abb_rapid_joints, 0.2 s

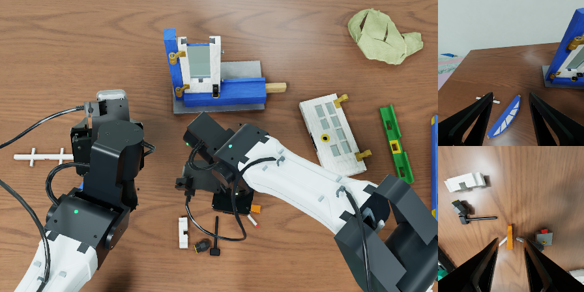R joints 47 112 75 -52 -3 -35, 240 13 55, -2 5 -100, 99 -16 -3, 38. L joints -21 61 38 -14 -32 -8, 326 224 210, 82 27 -51, 17 -96 -22, 55. Camera 34 36 901, 34 0 -94, 0 -100 0
T_ROB_R: MoveAbsJ [47.0,111.6,74.9,-51.7,-3.0,-34.8], vmax, fine, tool0;
T_ROB_R: g_MoveTo 37.6;
T_ROB_L: MoveAbsJ [-21.5,61.0,38.2,-14.2,-31.8,-7.6], vmax, fine, tool0;
T_ROB_L: g_MoveTo 54.9;

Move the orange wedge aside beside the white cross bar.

T_ROB_R: MoveAbsJ [46.8,112.5,72.1,-49.4,-3.1,-35.4], vmax, fine, tool0;
T_ROB_R: g_MoveTo 36.9;
T_ROB_L: g_MoveTo 54.1;
